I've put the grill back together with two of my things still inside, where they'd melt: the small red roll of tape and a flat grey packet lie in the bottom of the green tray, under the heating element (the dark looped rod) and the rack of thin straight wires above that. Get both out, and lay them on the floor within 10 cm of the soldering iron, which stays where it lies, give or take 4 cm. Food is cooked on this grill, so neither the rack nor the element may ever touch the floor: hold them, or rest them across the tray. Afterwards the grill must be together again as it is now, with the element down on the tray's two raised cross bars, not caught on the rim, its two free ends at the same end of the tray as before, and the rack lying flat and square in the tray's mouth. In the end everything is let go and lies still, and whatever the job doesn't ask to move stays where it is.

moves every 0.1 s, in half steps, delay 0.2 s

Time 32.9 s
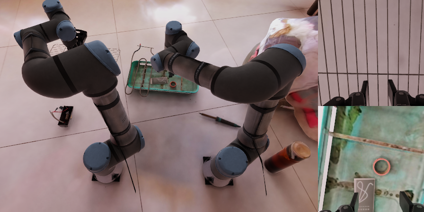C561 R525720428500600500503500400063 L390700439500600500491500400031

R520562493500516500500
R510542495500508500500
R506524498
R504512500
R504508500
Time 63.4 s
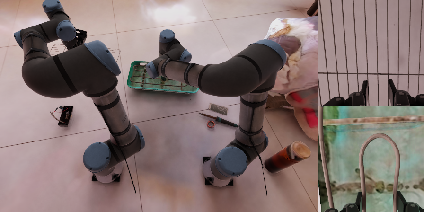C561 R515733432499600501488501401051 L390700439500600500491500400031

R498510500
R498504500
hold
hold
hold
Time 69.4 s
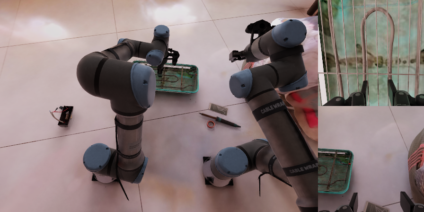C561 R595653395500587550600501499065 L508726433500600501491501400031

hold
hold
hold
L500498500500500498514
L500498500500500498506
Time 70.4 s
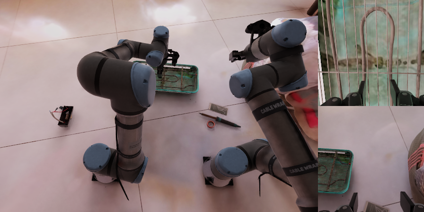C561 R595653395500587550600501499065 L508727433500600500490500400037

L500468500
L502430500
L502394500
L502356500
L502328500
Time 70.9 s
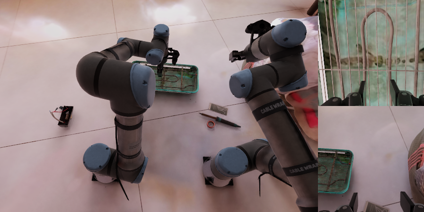C561 R595653395500587550600501499065 L508722433500600500490500400037

L500328498
L500336498
L500368498
L500396498
L500432498
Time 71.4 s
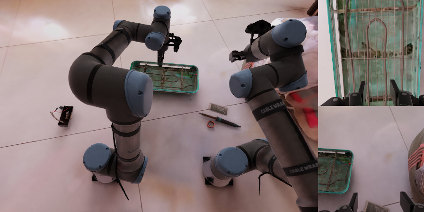C561 R595653395500587550600501499065 L508698433500600500490500400037

L500460498
L500478500
L500490500
L500494500
hold
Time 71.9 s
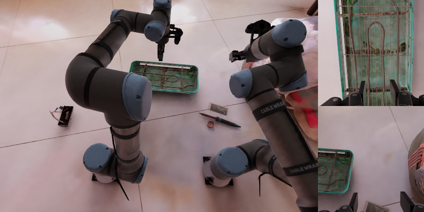C561 R595653395500587550600501499065 L508689433500600500490500400037

hold
hold
hold
hold
hold
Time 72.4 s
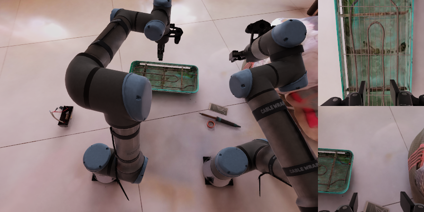C561 R595653395500587550600501499065 L508689433500600500490500400037

hold
hold
hold
hold
hold
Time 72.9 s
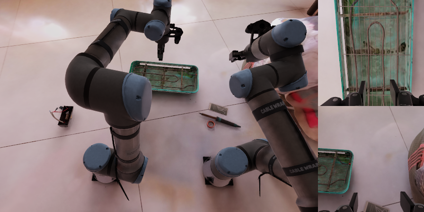C561 R595653395500587550600501499065 L508689433500600500490500400037

hold
hold
hold
hold
hold
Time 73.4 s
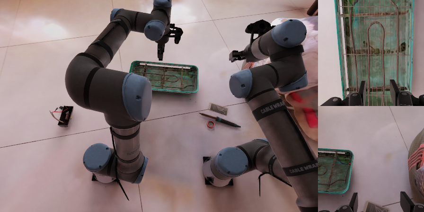C561 R595653395500587550600501499065 L508689433500600501490501400037

done
